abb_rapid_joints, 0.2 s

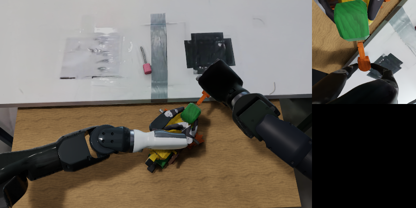R joints -55 -40 56 1 -48 9 26, 546 -144 99, 32 -8 -94, 69 70 18, 26, tips 0 103 169, 1 147 186, -13 98 116, -31 103 119, -51 105 116. L joints -54 29 -71 7 136 1 23, 469 -86 103, 81 -48 -33, -57 -79 -24, 37, tips 36 88 175, 37 142 185, 37 94 119, 53 96 115, 70 102 112. Camera 126 -17 905, 42 2 -91, 4 -100 0
T_ROB_R: MoveAbsJ [-55.0,-39.6,56.2,0.6,-48.0,9.1,26.5], vmax, fine, tool0;
T_ROB_R: g_MoveTo 26.3;
T_ROB_R: Set_thumb [0.3,102.6,169.5];
T_ROB_R: Set_index [1.1,147.4,186.4];
T_ROB_R: Set_middle [-13.1,97.9,116.4];
T_ROB_R: Set_ring [-30.8,102.8,119.0];
T_ROB_R: Set_little [-51.4,104.5,115.6];
T_ROB_L: MoveAbsJ [-54.3,29.4,-70.8,6.7,135.8,0.5,23.3], vmax, fine, tool0;
T_ROB_L: g_MoveTo 37.1;
T_ROB_L: Set_thumb [36.4,88.0,175.2];
T_ROB_L: Set_index [37.3,142.5,184.8];
T_ROB_L: Set_middle [37.2,94.0,118.8];
T_ROB_L: Set_ring [53.3,96.2,114.9];
T_ROB_L: Set_little [70.4,102.2,111.5];

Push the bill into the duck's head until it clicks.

T_ROB_R: MoveAbsJ [-54.6,-39.5,55.8,0.5,-48.0,9.0,26.3], vmax, fine, tool0;
T_ROB_R: g_MoveTo 0.0;
T_ROB_R: Set_thumb [0.4,102.4,169.5];
T_ROB_R: Set_index [1.1,147.1,186.3];
T_ROB_L: g_MoveTo 0.0;
T_ROB_L: Set_thumb [36.4,87.9,175.2];
T_ROB_L: Set_little [70.4,102.2,111.4];
